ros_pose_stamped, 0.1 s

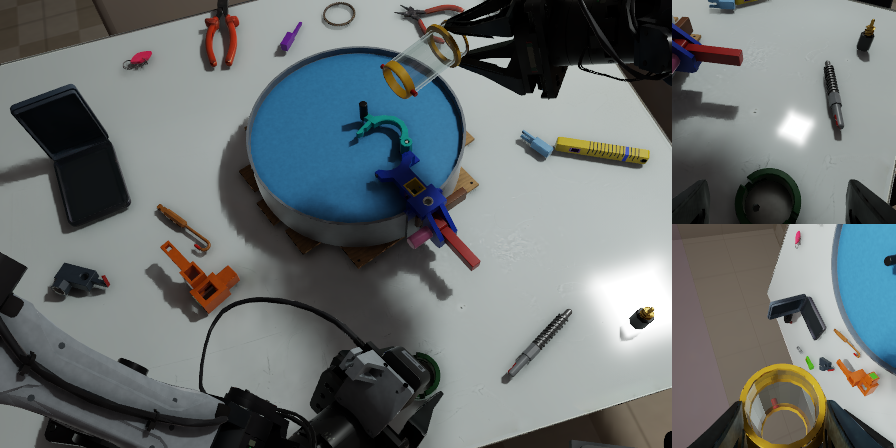R 358 -38 288, 24 89 -39, -20 -34 -92, 39. L 67 -10 101, 69 -56 -45, -62 -78 2, 65. Camera -88 -1 737, 46 12 -88, 13 -99 -7
right_pose: {position: {x: 0.3580, y: -0.0379, z: 0.2884}, orientation: {x: -0.819, y: 0.151, z: -0.042, w: 0.553}}
right_gripper: {position: 0.0391}
left_pose: {position: {x: 0.0668, y: -0.0103, z: 0.1011}, orientation: {x: 0.805, y: -0.274, z: 0.493, w: 0.183}}
left_gripper: {position: 0.0647}

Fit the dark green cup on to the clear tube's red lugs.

right_pose: {position: {x: 0.3582, y: -0.0379, z: 0.2885}, orientation: {x: -0.819, y: 0.150, z: -0.042, w: 0.553}}
right_gripper: {position: 0.0274}
left_pose: {position: {x: 0.0565, y: -0.0104, z: 0.0789}, orientation: {x: 0.808, y: -0.256, z: 0.503, w: 0.171}}
left_gripper: {position: 0.0655}
